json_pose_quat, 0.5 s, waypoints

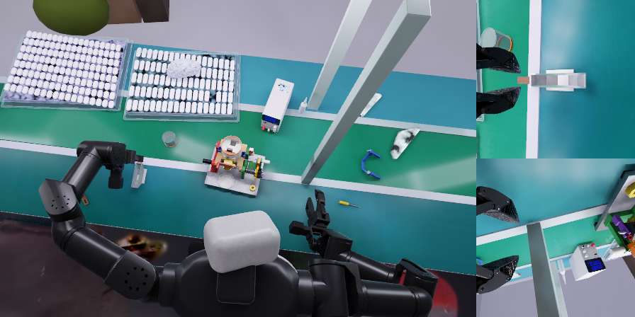R 365 -309 87, 89 3 -45, 44 -29 85, 58. L 486 475 92, 27 -1 -96, 5 100 0, 24. Camera 49 -5 1389, 34 2 -94, 5 -100 0
{"right": {"position": [0.365, -0.309, 0.087], "rotation": [0.303, 0.679, 0.514, 0.427], "gripper": 0.058}, "left": {"position": [0.486, 0.475, 0.092], "rotation": [0.136, 0.024, 0.990, -0.004], "gripper": 0.024}}

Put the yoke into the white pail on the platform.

{"right": {"position": [0.393, -0.382, 0.115], "rotation": [0.392, 0.657, 0.479, 0.430]}, "left": {"position": [0.487, 0.475, 0.092], "gripper": 0.025}}
